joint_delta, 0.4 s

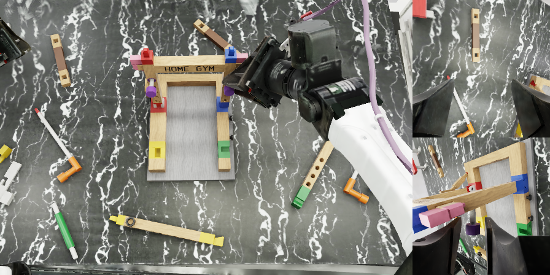R joints 20 97 75 -21 -17 50, 400 -80 188, 56 52 -64, -15 -70 -69, 30. L joints 12 91 77 -28 8 -23, 430 356 207, 75 2 -66, 35 -87 36, 73. Camera 61 -27 803, 34 0 -94, 4 -100 2

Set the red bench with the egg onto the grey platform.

R495459488466492497499 L530610592526475590501
